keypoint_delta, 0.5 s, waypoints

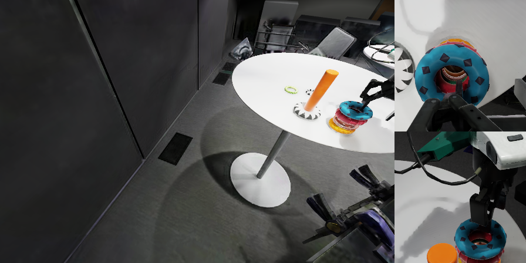R 608 347 412, 1 100 0, 70 -1 -71, 68. Camera 452, 0 73 68, 100 0 0

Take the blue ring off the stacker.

R498512509503499502493501505
